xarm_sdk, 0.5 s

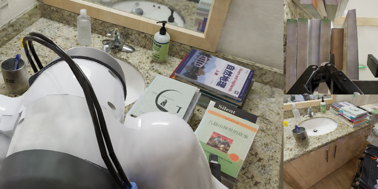R 494 182 128, 30 95 0, -1 1 100, 60. Camera 210 -266 813, 13 72 -68, 99 -10 8
arm.set_servo_cartesian([494.0, 181.9, 127.5, 90.1, 0.9, 162.7])
arm.set_gripper_position(581)

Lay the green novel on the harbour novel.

arm.set_servo_cartesian([493.7, 180.9, 127.2, 90.0, 0.3, 162.7])
arm.set_gripper_position(580)
